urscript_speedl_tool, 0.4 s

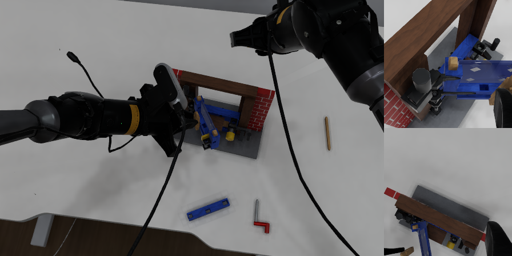R 117 554 394, -14 87 48, 98 5 19, 15. L -6 713 322, 71 65 25, 38 -6 -92, 8. Camera 886, 0 92 40, 100 0 0

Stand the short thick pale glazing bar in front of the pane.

speedl(in_tool([0.000, 0.000, 0.000, 0.00, 0.00, 0.00]), a=5) # right
rq_move(218) # right
speedl(in_tool([-0.007, -0.002, 0.018, 0.00, 0.00, -0.01]), a=5) # left
rq_move(255) # left
